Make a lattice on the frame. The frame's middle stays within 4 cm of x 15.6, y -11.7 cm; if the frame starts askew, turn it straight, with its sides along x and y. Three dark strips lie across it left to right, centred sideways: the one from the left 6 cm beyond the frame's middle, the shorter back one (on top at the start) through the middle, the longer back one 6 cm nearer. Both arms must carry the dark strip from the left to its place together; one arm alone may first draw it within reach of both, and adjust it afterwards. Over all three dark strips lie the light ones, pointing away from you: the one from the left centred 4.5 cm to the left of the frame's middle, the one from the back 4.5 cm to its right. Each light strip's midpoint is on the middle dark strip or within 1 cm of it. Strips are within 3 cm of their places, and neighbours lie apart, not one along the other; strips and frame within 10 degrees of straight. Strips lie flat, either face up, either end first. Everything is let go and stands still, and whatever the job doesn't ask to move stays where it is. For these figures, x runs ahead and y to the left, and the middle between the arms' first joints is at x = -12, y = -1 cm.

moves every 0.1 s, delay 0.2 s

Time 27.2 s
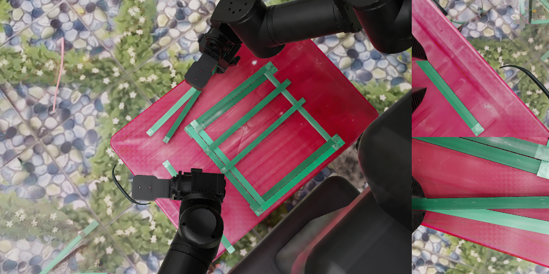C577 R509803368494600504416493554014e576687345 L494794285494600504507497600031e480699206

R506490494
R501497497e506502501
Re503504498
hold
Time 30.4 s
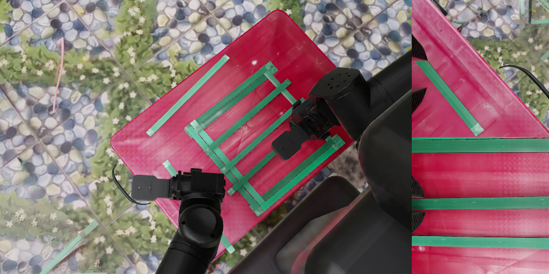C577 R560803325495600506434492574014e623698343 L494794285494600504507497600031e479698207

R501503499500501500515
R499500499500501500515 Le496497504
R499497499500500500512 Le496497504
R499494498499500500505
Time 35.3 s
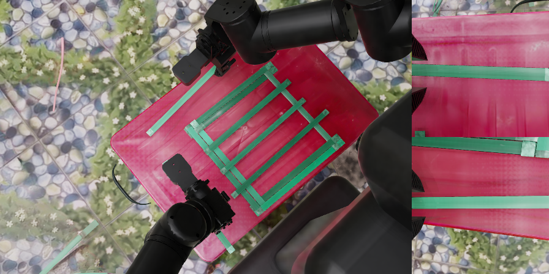C577 R507803366497600502427496569028e573690340 L502803275500600500580500561031e470691214

R502508501 L499506500
R501506500 L500504499
R502503500500500499494 L500502500500500500494
R502502499500500499494 L500501500500500500494
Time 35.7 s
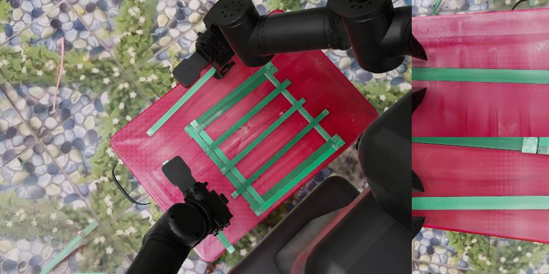C577 R507806366497600502428496569028e570690336 L502805275500600500580500560031e471692215

R502501499500500500488 L500501500500500500488
R502501499500499500488 L500501500500500500488
R503502500500500500488 L500501500500500500488
R503502499501500500490 L500500500500500500488
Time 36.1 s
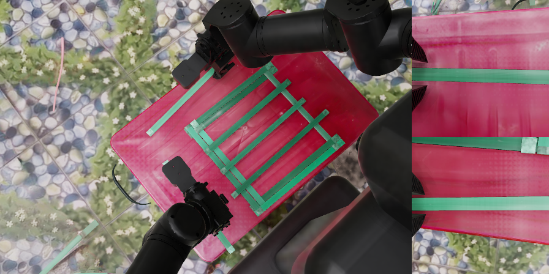C577 R507806366497600502428497569017e570690335 L502806275500600500580500560022e471692215

R503500500501500499492 L500497499500500500490
R503499500500500499495 L500495500500500500491
R502495500500500500495 L500493500500500500492
R502492500500499500504 L499491501500500500495
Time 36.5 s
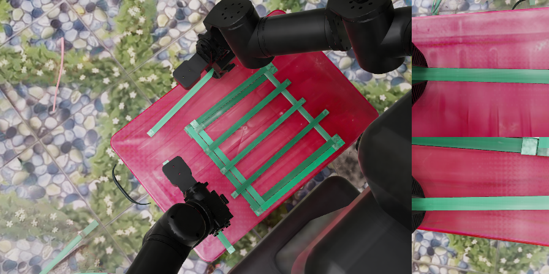C577 R508805365497600502428497569014e572690337 L502805274500600500580500560014e471692215

R502488499 L499489503500500500495
R502486498 L500487504500500500504
R502491499 L500491503
R501497500 L499495502
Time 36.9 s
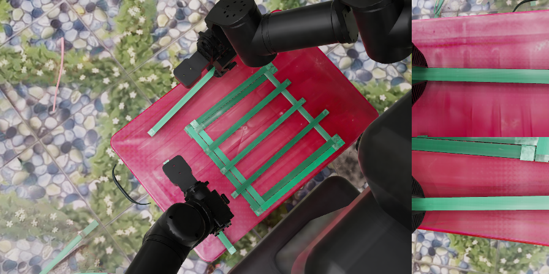C577 R509801365497600502428497569014e575690341 L503801275501600499580500559014e470691214

L498498501
R502501501 L498498501
R502501501 L498499501
R502501501 L498499501
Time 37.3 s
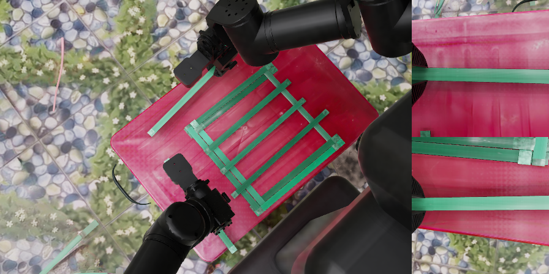C577 R509800365497600502427497569014e576688343 L503800275501600499580500559014e469690214

L498498501
L498498501
L498499501
L499499502
L499499502
L499499501
L498499501
L498499501
Re493489506 L498499501
Re484477511 L498499501
R499497506e478471510 L498499501
R499496507503498499500e480477505 L498499501
R500497507503499499500
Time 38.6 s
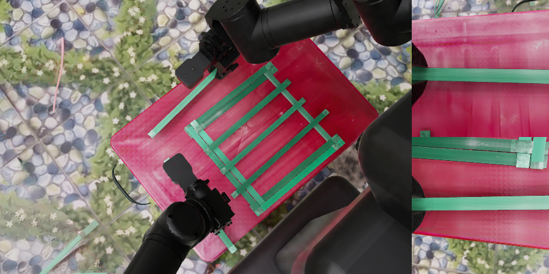C577 R509801363497600500428498570014e573684345 L503800275501600500580500559014e469690214

R500498504
R499499500
R498499500
hold
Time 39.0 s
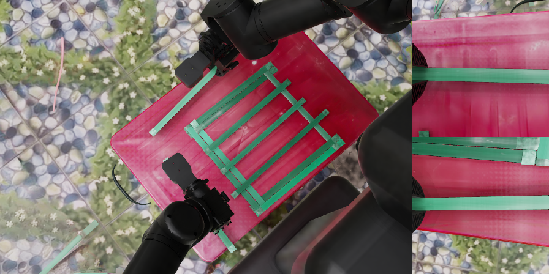C577 R509800365498600502428497569014e570680346 L502800275501600500580500559014e469690214

hold
R498500499
R498499499
hold
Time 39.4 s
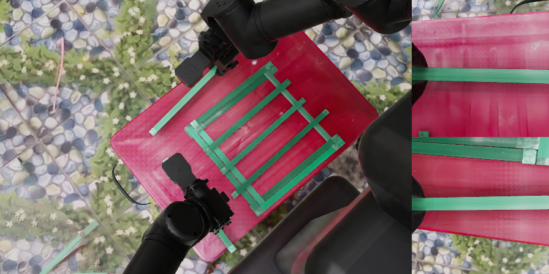C577 R509800365498600503428496569014e569680346 L502800275501600500580500559014e469690214

hold
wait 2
R510498495500504500500
R520496490500508500500
R525495484499513500500
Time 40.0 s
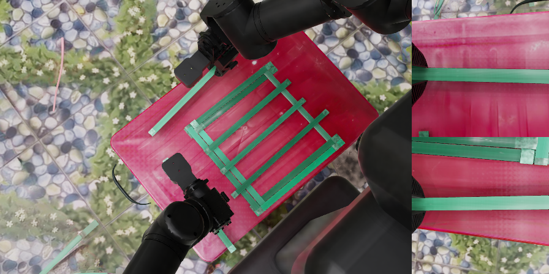C577 R511800365498600503430496571014e571679348 L502800275501600500580500559014e469690214

R525495480499516501500
R526497477499517501500
R527498476499518501500
R524497475499518501500
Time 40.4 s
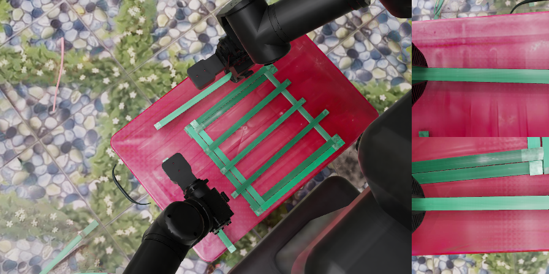C577 R522799359499600504447496585014e580679353 L502800275501600500580500559014e469690214

R523498476498519501500
R521498476498519501500
R522499477499519500500
R520499476499519500500
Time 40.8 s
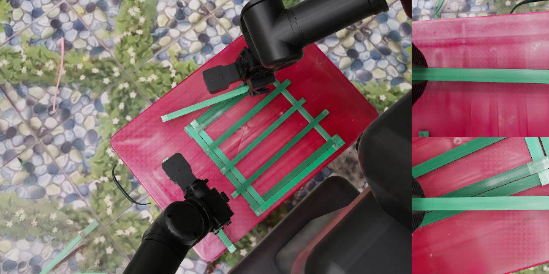C577 R533798350499600504472496596014e591685354 L502800275501600500580500559014e469690214

R519500476499520501500
R519500477499520501500
R519501476499520500500
R517501477499520500500
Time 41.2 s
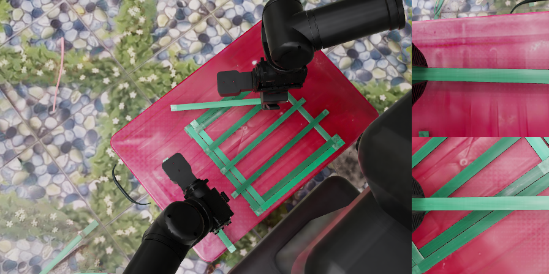C577 R541798341500600505499495600014e602693349 L502800275501600500580500559014e469690214

R516501477499520501500
R517501479499520501500e528510488
R517502478499520500500e526508488
R516503480500519500500
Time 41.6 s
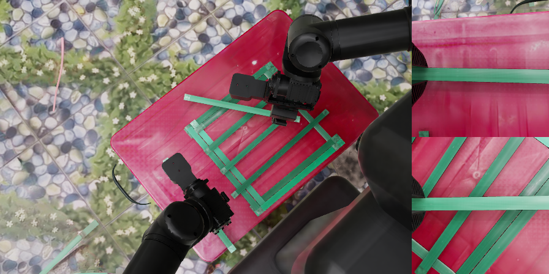C577 R548798332500600503528497596014e613700342 L502800275501600500580500559014e469690214

R514503478499519500500
R514503479499519500500
R513503480500519500500
R514505479500520500500
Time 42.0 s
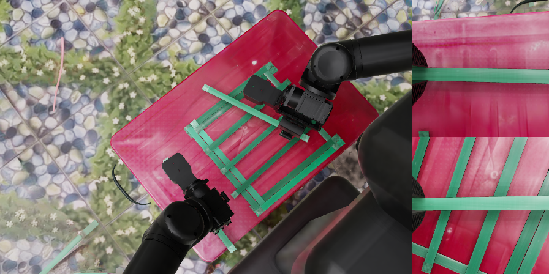C577 R553799324501600503553497585014e623703336 L502800275501600500580500559014e469690214

R514506479499520500500
R515508484499514500500 L507496507
R513510489500509500500 L514493515500499500500
R509509495500504500500 L521493524
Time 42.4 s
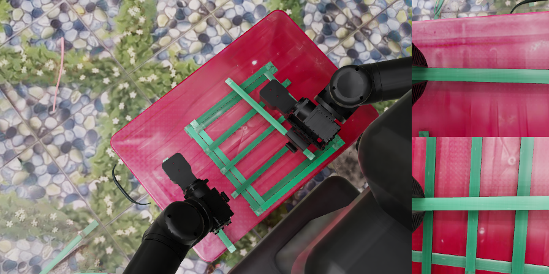C577 R558801316502600502573497569014e630705329 L503800275500600499580501560014e470691216

R505506498 L522495525501498500500
R502503501500501499518 L522497526
R502502501501501499518 L523498525500498500500
R500498500500500500515 L523499525
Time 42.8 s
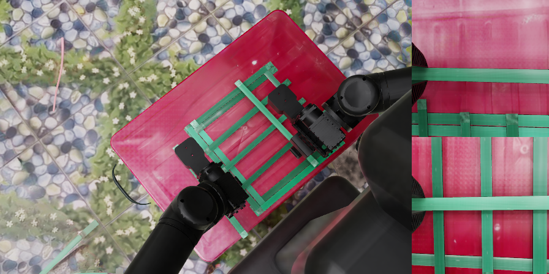C577 R561803315502600502575497566017e633705327 L511797285500600500579500561014e473694222

R500494499500500500506 L523500524500498500500
R505487506502500502500 L522502524e520514518
R508481511504500504500 L522503524500498500500e521513519
R514477517507500507500 L523504523
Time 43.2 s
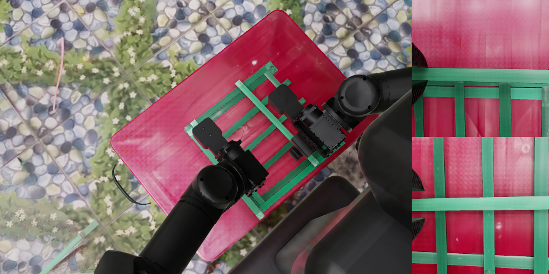C577 R561801315501600503575497566031e636704328 L520796296500600500578500563014e479699231

R515474518510500510500 L522504523500498500500
R512483512507500507500 L513504514
R511483510506500507500e523479509 L513506513
R514479519509500510500e529471511 L516510517499498500500
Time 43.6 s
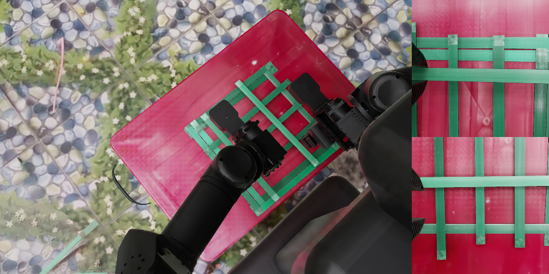C577 R566792322491599514575498566031e647696330 L528797304500600501577500564014e487702238

R514486511506500506500 L515506514
R513485508505500505500 L507507506
R514478518508500508500 L505510505
R516482517506500506500 L507508505
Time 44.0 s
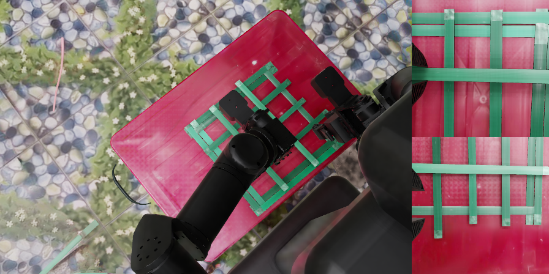C577 R570785327480595524575499566031e656687333 L532800309500600500576500566014e492703244

R513485511503500503500 L504507502
R511483513503500503500 L502507501
R507489509 L502504500500500500518
R502496503 L502502499500500500518
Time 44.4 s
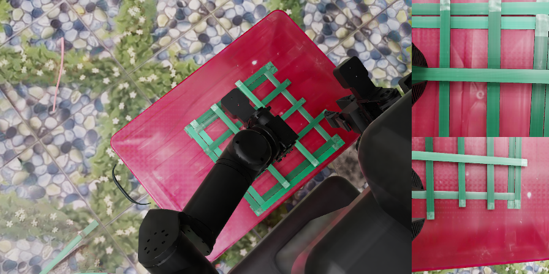C577 R576778334473592530575500566031e661679336 L534802311500600500575500566014e494704246

L502498499500500500514
L502495499500500500506
L496488495502500501500
L490482491504500503500
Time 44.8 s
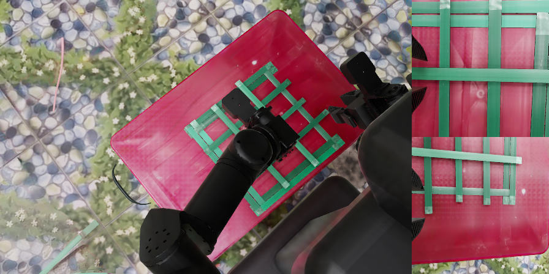C577 R577777334473591531575500566031e663676337 L534802311500600500576500565030e492704244

L485478486508500506500
L485476483510500508500
L491484484507500506500
L492484485508501505500
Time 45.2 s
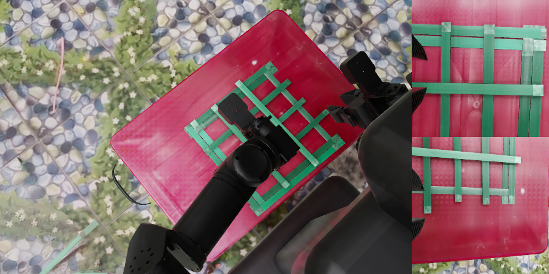C577 R577777334473591531575500566031e663676337 L527793307490599510575501566031e487703236

L485480483510500508500
L488486484507500506500
L494488486505501504500
L490486487506500504500
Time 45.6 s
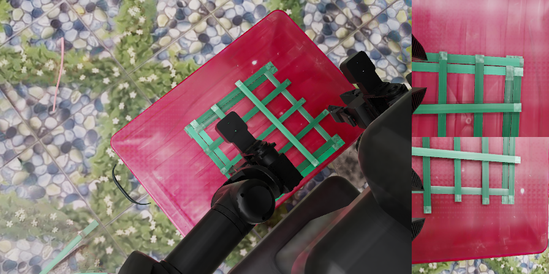C577 R577777334473591531575500566031e663676337 L522786301481596521575500566031e481701225

L490487486505500504500
L492490488504500503500e492493488
L496494493
L496495495501500501500
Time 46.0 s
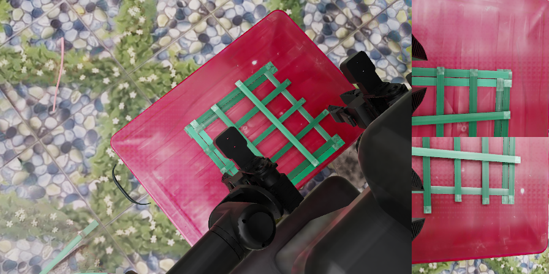C577 R577777334473591531575500566031e663676337 L517781297475593528575500566031e478699218

L496494496
L496494495501500501500
L497495497
L497496497
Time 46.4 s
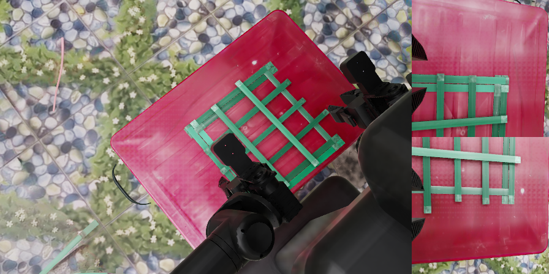C577 R577777334473591531575500566031e663676337 L515779295474592530575500566031e476697216

L496496496501500501500
L497496496
L499497497
hold
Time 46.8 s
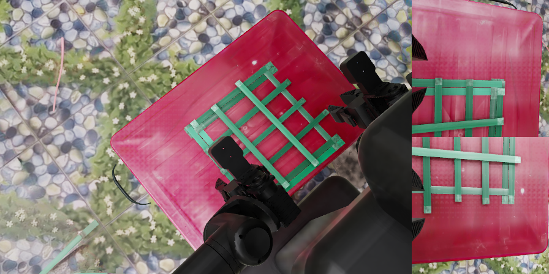C577 R577777334473591531575500566031e663676337 L514777293473591531575500566031e475696214

hold
hold
hold
hold
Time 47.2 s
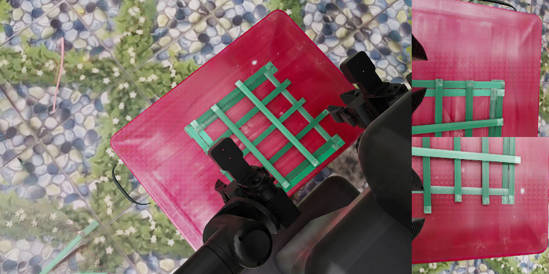C577 R577777334473591531575500566031e663676337 L514776293473591531575500566031e475696214

hold
hold
hold
hold
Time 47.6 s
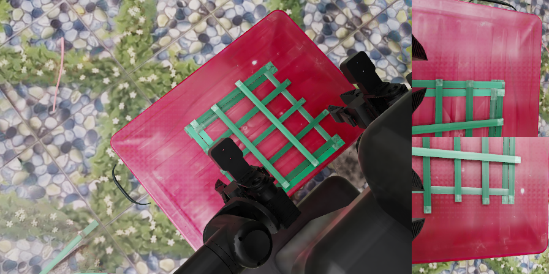C577 R577777334473591531575500566031e663676337 L514776293473591531575500566031e475696214

hold
hold
hold
hold
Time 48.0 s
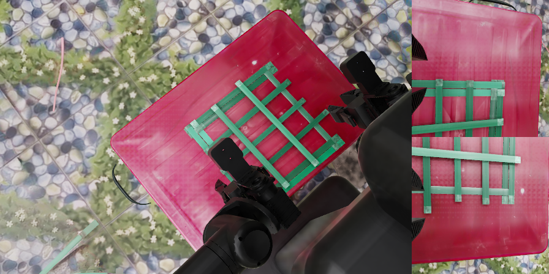C577 R577777334473591531575500566031e663676337 L514777293473591531575500566031e475696214

hold
hold
hold
hold
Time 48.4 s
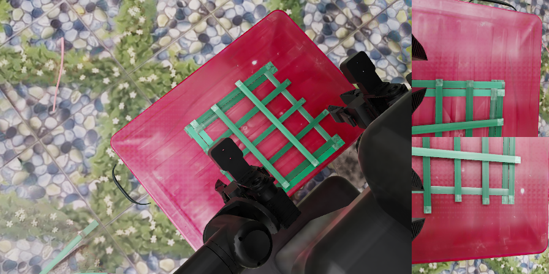C577 R577777334473591531575500566031e663676337 L514777293473591531575500566031e475696214

done
